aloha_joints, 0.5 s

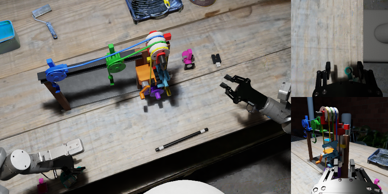R joints -37 48 34 -107 62 -7 50, 396 -333 288, 73 66 16, 67 -75 0, 25. L joints -95 74 110 -110 -39 22 -56, 349 207 107, 4 -53 -85, -100 -5 -1, 57. Camera 119 34 1067, 37 -12 -92, -31 -95 0
[-1.654, 1.297, 1.919, -1.925, -0.685, 0.383, -0.976, 0.81, -0.645, 0.836, 0.585, -1.865, 1.086, -0.119, 0.864, 0.35]

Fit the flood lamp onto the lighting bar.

[-1.669, 1.334, 1.943, -1.852, -0.729, 0.537, -1.101, 0.82, -0.645, 0.836, 0.585, -1.865, 1.086, -0.119, 0.865, 0.36]
